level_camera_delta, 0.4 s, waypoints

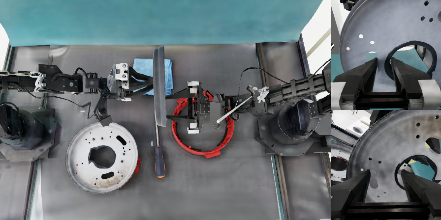R 11 734 277, -100 1 -2, -2 -49 87, 47. L -27 680 329, 100 4 3, -4 100 0, 19. Camera 958, 1 94 34, 100 -1 0

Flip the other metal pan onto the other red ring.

R497492498499499502501 L504485496500501496481
